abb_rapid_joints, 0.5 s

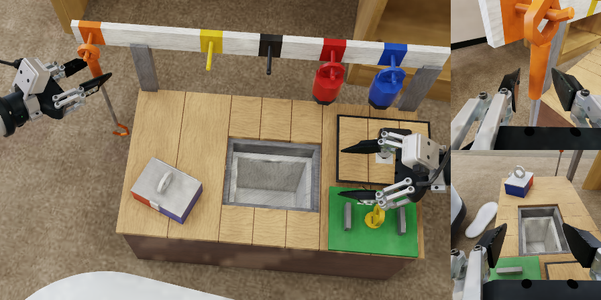R joints 0 32 -51 81 49 10 -62, 437 -113 361, -5 88 -47, 100 5 0, 69. L joints 158 18 -76 -83 -86 -41 18, 541 319 336, 76 -58 -29, -60 -80 0, 41. Camera 90 -6 1184, 38 9 -92, 22 -97 0
T_ROB_R: MoveAbsJ [0.1,31.8,-51.4,81.4,49.1,10.3,-62.5], vmax, fine, tool0;
T_ROB_R: g_MoveTo 69.4;
T_ROB_L: MoveAbsJ [158.2,18.3,-75.9,-83.5,-86.0,-40.6,18.0], vmax, fine, tool0;
T_ROB_L: g_MoveTo 41.5;

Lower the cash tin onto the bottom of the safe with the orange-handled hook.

T_ROB_R: g_MoveTo 70.0;
T_ROB_L: MoveAbsJ [158.1,18.2,-75.9,-83.5,-85.7,-40.5,18.1], vmax, fine, tool0;
T_ROB_L: g_MoveTo 0.0;
